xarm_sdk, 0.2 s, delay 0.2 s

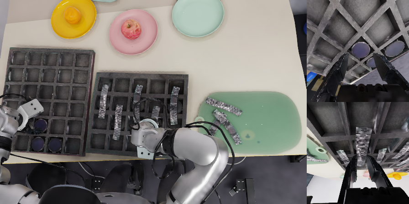R 254 -76 71, 28 -3 -96, 11 99 1, 21. L 256 351 54, -1 0 -100, -74 -68 1, 57. Camera 147 -203 867, 22 16 -96, 2 -99 -16
right.set_servo_cartesian([254.5, -76.0, 71.4, 179.7, 16.4, 173.7])
right.set_gripper_position(222)
left.set_servo_cartesian([256.4, 350.9, 54.4, 179.7, 0.2, -47.4])
left.set_gripper_position(596)

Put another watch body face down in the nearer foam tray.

right.set_servo_cartesian([253.7, -74.7, 65.2, 180.3, 17.0, 176.0])
right.set_gripper_position(97)
left.set_servo_cartesian([256.5, 350.7, 54.3, 179.7, 0.1, -47.5])
left.set_gripper_position(607)
